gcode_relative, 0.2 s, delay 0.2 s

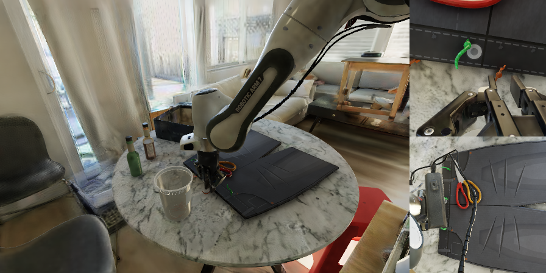R 547 178 31, -1 -1 -100, -99 -11 1, 24. Camera 112 516 515, 72 -53 -45, -61 -79 -3

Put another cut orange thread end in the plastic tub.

G91 G1 X-0.1 Y0.5 Z-3.5 A0.0 B0.0 C0.0 S24.3
